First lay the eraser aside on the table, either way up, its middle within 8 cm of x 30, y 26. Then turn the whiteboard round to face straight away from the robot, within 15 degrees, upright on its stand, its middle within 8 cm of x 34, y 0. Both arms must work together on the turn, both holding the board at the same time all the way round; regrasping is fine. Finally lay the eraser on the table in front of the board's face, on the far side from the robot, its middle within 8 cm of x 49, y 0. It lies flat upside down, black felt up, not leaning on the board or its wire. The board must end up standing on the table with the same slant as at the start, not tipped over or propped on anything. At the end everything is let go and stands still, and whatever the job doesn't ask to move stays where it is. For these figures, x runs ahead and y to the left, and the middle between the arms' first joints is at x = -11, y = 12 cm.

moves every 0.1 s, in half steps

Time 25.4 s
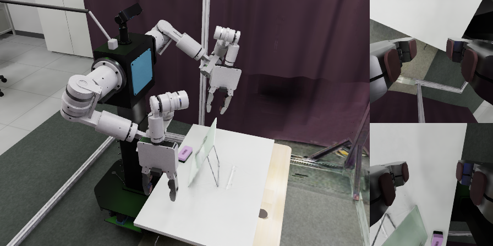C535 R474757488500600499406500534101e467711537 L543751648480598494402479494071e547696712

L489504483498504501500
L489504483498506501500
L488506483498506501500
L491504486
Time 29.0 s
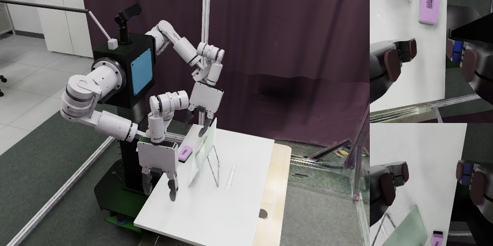C535 R474757488500600499406500534101e467711537 L511761607473595486410480538071e539703689

L491502486497504499500
L490502484497506499500
L489502483497506499500
L491502482497504499500
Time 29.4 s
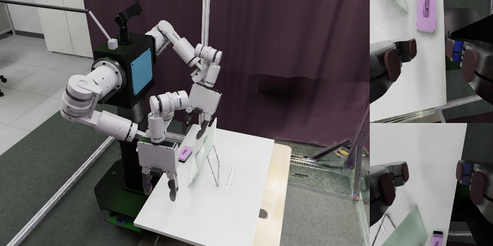C535 R474757488500600499406500534101e467711537 L508761604473595485411481542071e538703687

L489502483497506497500
L489502481499506496500
L489502481499506498500
L493502486497504499500
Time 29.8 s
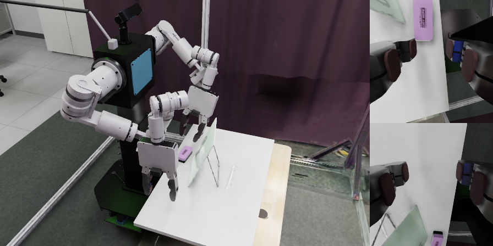C535 R474757488500600499406500534101e467711537 L504762598473595484414483547071e536703682

L495502485497504497500e491506486
L493502481499506496500e489504481
L491502480499506496500
L493502479496506495500
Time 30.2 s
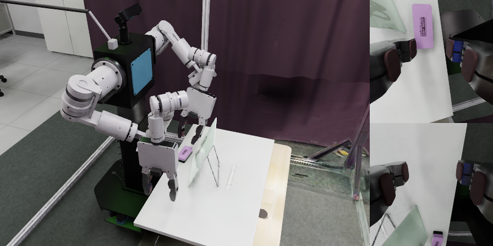C535 R474757488500600499406500534101e467711537 L502763594474595483415486551071e534704679

L493502479496506495500
L493504481499506496500
L494502483499506496500
L496502484499504496500
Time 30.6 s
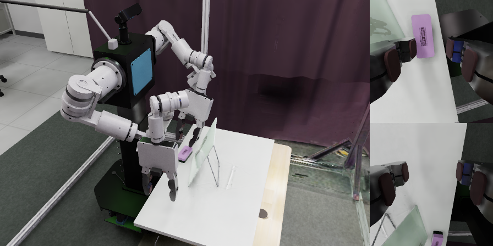C535 R474757488500600499406500534101e467711537 L499763589476595482418490557071e532703676

L500502494
L502502493499502496500
L504502488498504494500
L503500490499504496500
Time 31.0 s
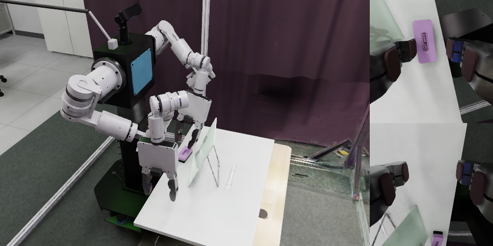C535 R474757488500600499406500534101e467711537 L498764586478596481419493559071e531703674

L503500490499504496500
L504502492e491504488
L504502492499502496500e490504491
L502502493
